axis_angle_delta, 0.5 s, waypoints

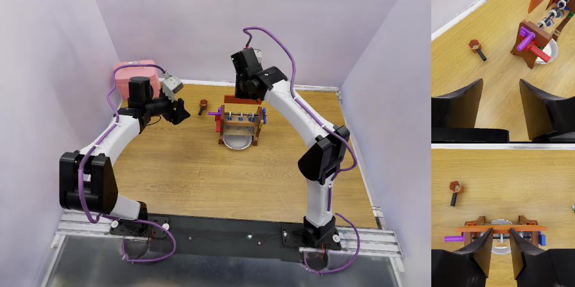R 453 -46 241, 76 1 -64, 1 -100 0, 28. L 389 181 203, 63 -68 -38, -73 -68 0, 58. Camera -171 36 843, 54 2 -84, 6 -100 2

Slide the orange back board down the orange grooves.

right position: 0.1 0.1 -1.5; rotation: -0.05 0.50 0.87 0.4; gripper: 0.0
left position: 0.0 0.0 0.0; gripper: 5.8
